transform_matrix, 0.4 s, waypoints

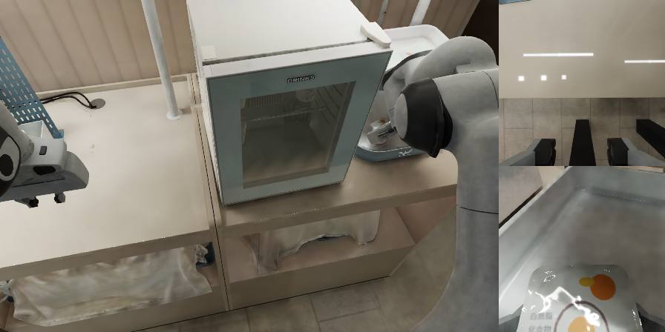R 658 -577 57, 52 20 -83, 36 -93 0, 54. L 449 334 251, 0 0 -100, 0 -100 0, 39. Camera -3 0 833, 61 -13 -78, -20 -98 0
right matrix: 0.776 0.357 0.520 0.658 0.296 -0.934 0.199 -0.577 0.557 0.000 -0.831 0.057; gripper: 0.054
left matrix: 1.000 0.004 0.000 0.449 0.004 -1.000 0.004 0.334 0.000 -0.004 -1.000 0.251; gripper: 0.039

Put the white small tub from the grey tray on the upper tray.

right matrix: 0.745 0.227 0.628 0.598 0.159 -0.974 0.164 -0.605 0.648 -0.022 -0.761 0.165; gripper: 0.050
left matrix: 1.000 0.004 0.001 0.449 0.004 -1.000 0.004 0.334 0.001 -0.004 -1.000 0.251; gripper: 0.040
